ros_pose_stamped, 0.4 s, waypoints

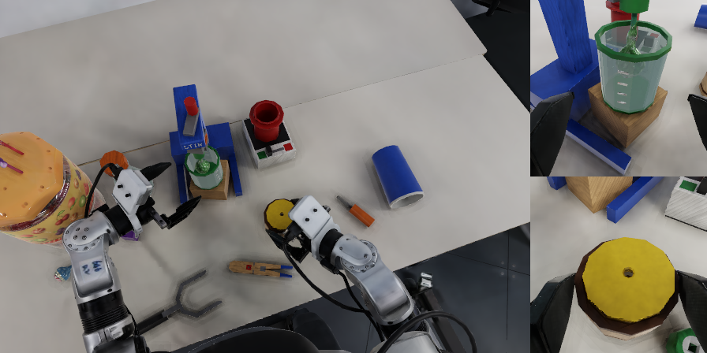R 258 -118 45, 76 42 -50, 49 -87 0, 68. L 366 38 98, 36 -90 -24, -93 -37 0, 80. Camera 90 -20 680, 37 -14 -92, -35 -94 0
right_pose: {position: {x: 0.2583, y: -0.1177, z: 0.0454}, orientation: {x: -0.838, y: -0.216, z: -0.485, w: 0.127}}
right_gripper: {position: 0.0684}
left_pose: {position: {x: 0.3660, y: 0.0384, z: 0.0981}, orientation: {x: 0.652, y: -0.440, z: 0.510, w: 0.348}}
left_gripper: {position: 0.0804}

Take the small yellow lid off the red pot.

right_pose: {position: {x: 0.2872, y: -0.1555, z: 0.0819}, orientation: {x: -0.843, y: -0.144, z: -0.508, w: 0.102}}
right_gripper: {position: 0.0432}
left_pose: {position: {x: 0.3660, y: 0.0384, z: 0.0980}, orientation: {x: 0.652, y: -0.440, z: 0.510, w: 0.348}}
left_gripper: {position: 0.0807}
